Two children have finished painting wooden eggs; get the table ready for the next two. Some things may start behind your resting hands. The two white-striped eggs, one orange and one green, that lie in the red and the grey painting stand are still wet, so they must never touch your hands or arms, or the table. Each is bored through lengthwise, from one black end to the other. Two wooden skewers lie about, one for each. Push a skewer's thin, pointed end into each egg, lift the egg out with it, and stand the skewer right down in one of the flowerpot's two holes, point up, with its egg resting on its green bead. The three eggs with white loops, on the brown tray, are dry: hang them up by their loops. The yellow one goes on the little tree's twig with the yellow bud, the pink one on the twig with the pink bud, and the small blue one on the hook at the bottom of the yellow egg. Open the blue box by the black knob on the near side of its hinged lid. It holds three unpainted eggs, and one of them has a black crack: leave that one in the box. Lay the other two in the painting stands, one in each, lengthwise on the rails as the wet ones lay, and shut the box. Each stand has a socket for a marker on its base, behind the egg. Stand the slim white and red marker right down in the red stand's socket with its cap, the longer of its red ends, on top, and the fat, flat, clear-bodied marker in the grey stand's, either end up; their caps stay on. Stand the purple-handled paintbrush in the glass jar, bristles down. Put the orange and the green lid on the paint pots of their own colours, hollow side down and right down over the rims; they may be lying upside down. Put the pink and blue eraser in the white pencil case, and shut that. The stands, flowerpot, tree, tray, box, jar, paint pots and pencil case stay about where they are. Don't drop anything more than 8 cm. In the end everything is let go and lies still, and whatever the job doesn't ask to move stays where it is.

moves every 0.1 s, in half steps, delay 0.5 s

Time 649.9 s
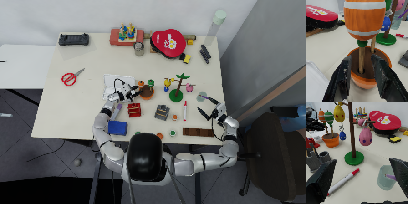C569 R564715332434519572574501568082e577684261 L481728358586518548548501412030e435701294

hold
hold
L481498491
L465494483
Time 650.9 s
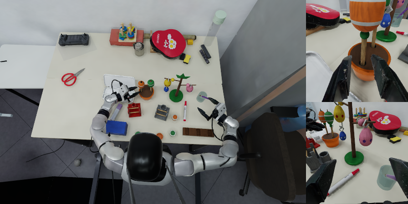C569 R564715332434519572574501568082e577684261 L477729356585520548549501413030e432700292

L465464456515478489500
L456468447513476489500
L466470440513476487506
L467476436511476489506
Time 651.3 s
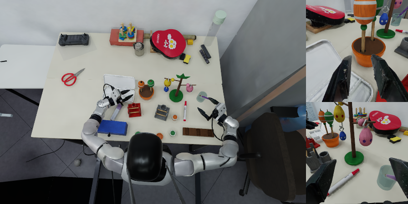C569 R564715332434519572574501568082e577684261 L467726350582517554555504416030e424696284

L471484438507480491500
L473488436505480492500
L471494430505478492500
L476496440504482494500
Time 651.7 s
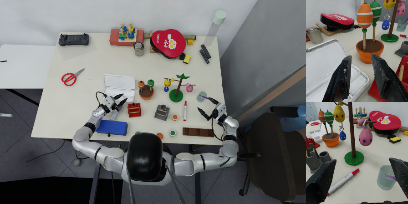C569 R564715332434519572574501568082e577684261 L459721342574509567566506425031e417692275

L477498437503484492500
L473502432501480492500
L475506436500484494500
L479506433502484494500
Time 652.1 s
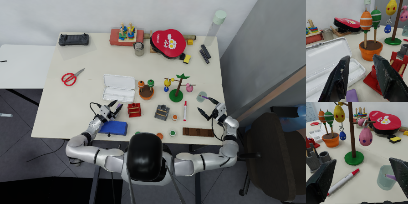C569 R564715332434519572574501568082e577684261 L452719332564503577577506436035e414688268

L475510430500480494500
L472514418500478494500e495514456
L476514420502478494500e496518446
L477512425504476494500
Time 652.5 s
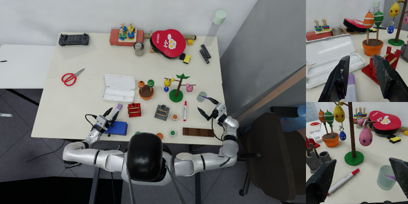C569 R564715332434519572574501568082e577684261 L447720321553499585585504447035e413686263

L479508431506478496500
L486508451504486498500
L490520451500486500500
L490532449496482500500
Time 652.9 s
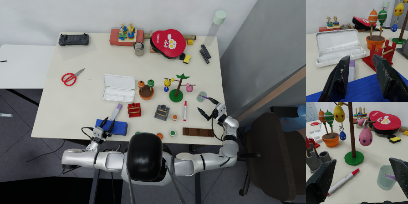C569 R564715332434519572574501568082e577684261 L442723308540499591591500460035e412688257

L490540441492480501500
L493530456494486502500
L497530464492490505500
L500532470490490505500
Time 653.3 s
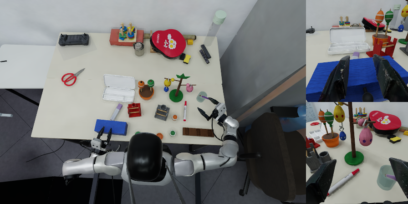C569 R564715332434519572574501568082e577684261 L438724298527494596596498473035e413692246

L504534470490490503500
L504532472490492503500e516512467
L502528474490494503500
L500524476490494503500
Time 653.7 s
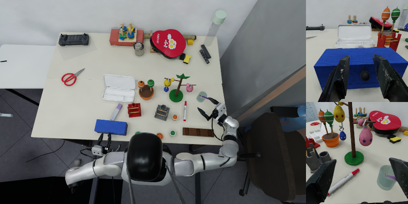C569 R564715332434519572574501568082e577684261 L436729291517495598599497483035e415696240

L500524478490494503500
L502524476490494501500
L502524476490494501500
L504518478490498501500
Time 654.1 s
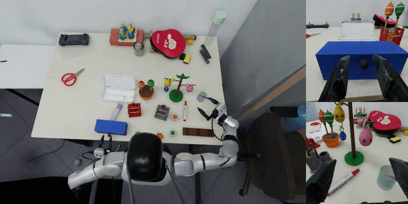C569 R564715332434519572574501568082e577684261 L437732289511496599599498488035e417699236

L503514480490500501500
L503512482492500501500
L503510484492500501500
L505510484492500499500
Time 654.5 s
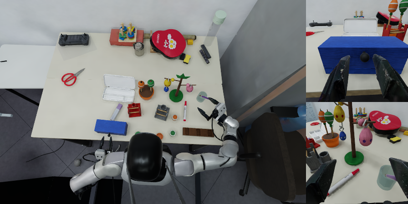C569 R564715332434519572574501568082e577684261 L436735287507497600600499493035e419701233

L505508484492500499500
L505508488494500498500
L503506492
L502504496
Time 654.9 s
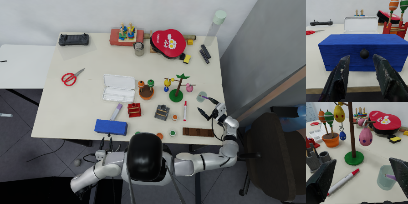C569 R564715332434519572574501568082e577684261 L436736287507498600600500493035e419701232

hold
hold
hold
hold
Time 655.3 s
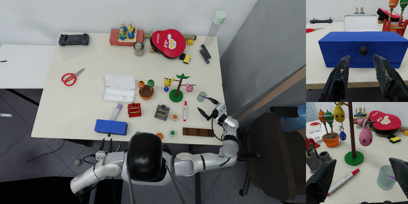C569 R564715332434519572574501568082e577684261 L437736285507500600600500493035e420701232

L503498518
L507498538500502498500
L507496542
L502500532
L501500520
L499498516
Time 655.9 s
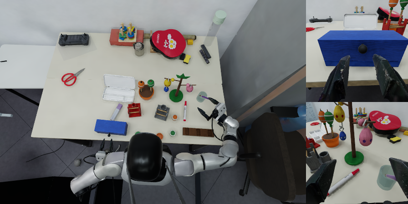C569 R564715332434519572574501568082e577684261 L437737285507501600600500493035e419701232

L501498510500498500474
L501498508500498500474
L500498506502500500486
L500498506502500500495
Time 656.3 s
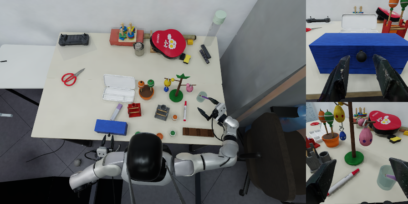C569 R564715332434519572574501568082e577684261 L438737291508501600600499492035e418701236

L500498506502500500495
L500496506502500500495
L500494506500500500504
L501490508
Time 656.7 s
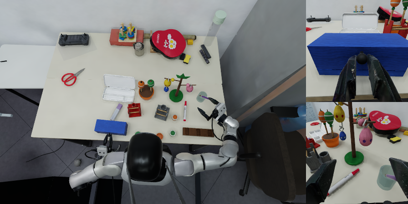C569 R564715332434519572574501568082e577684261 L438737292507502600600499493016e418701236

L501484512498500500500
L501478514498500500500
L501472520496500500500
L502466526496500498500
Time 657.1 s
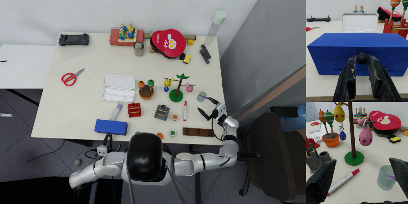C569 R564715332434519572574501568082e577684261 L438737292507502600600499493016e417700237

L502462530496500498500
L502462530496498496500
L502464532496498496500
L503466536498498496500
